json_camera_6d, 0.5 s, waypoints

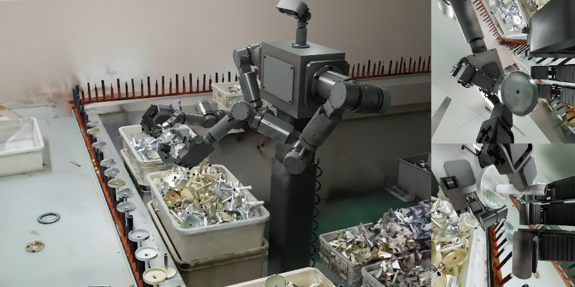R -200 -47 1908, 20 66 -73, 98 -16 13, 0, tips -62 -89 111, -61 -97 121, -32 -96 100, -6 -90 64. L -167 -18 1894, -62 -68 39, -43 71 56, 48, tips -56 82 129, -68 143 127, -40 155 127, -11 105 32. Camera 986, 0 -94 -34
{"right": {"position": [-0.200, -0.047, 1.908], "rotation": [0.031, 0.738, 0.674, 0.978, -0.160, 0.130], "gripper": 0.000, "thumb": [-0.062, -0.089, 0.111], "index": [-0.061, -0.097, 0.121], "middle": [-0.032, -0.096, 0.100], "ring": [-0.006, -0.090, 0.064]}, "left": {"position": [-0.167, -0.018, 1.894], "rotation": [0.655, -0.179, 0.734, -0.428, 0.713, 0.555], "gripper": 0.048, "thumb": [-0.056, 0.082, 0.129], "index": [-0.068, 0.143, 0.127], "middle": [-0.040, 0.155, 0.127], "ring": [-0.011, 0.105, 0.032]}}

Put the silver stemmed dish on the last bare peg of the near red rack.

{"right": {"position": [-0.200, -0.049, 1.906], "rotation": [0.030, 0.738, 0.674, 0.979, -0.159, 0.130], "gripper": 0.000, "thumb": [-0.062, -0.089, 0.111], "index": [-0.061, -0.097, 0.121], "middle": [-0.032, -0.096, 0.100], "ring": [-0.006, -0.090, 0.064]}, "left": {"position": [-0.167, -0.017, 1.894], "rotation": [0.656, -0.176, 0.734, -0.428, 0.715, 0.554], "gripper": 0.068, "thumb": [-0.058, 0.075, 0.134], "index": [-0.068, 0.143, 0.127], "middle": [-0.047, 0.172, 0.130], "ring": [-0.011, 0.105, 0.032]}}
